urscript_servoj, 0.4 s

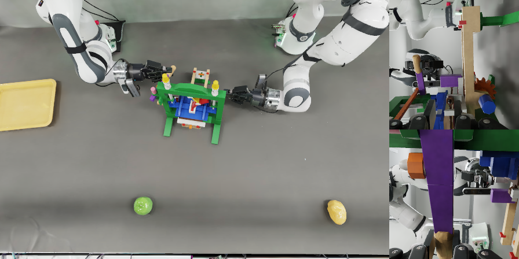R joints 59 8 -29 -158 122 96 -76, 283 -98 215, 1 100 -1, 2 -1 -100, 20. L joints 8 36 -23 -137 -89 104 -98, 342 142 120, -17 -99 0, 1 0 -100, 22. Camera 827 39 1061, -32 -4 -95, 0 100 -4
servoj([1.0283, 0.1411, -0.4978, -2.7564, 2.1343, 1.6816, -1.3223]) # right
rq_move(195) # right
servoj([0.1478, 0.6331, -0.4027, -2.3894, -1.5588, 1.8084, -1.7088]) # left
rq_move(190) # left

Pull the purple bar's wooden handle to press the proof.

servoj([1.0384, 0.1293, -0.4945, -2.7603, 2.1569, 1.7059, -1.3257]) # right
rq_move(134) # right
rq_move(189) # left
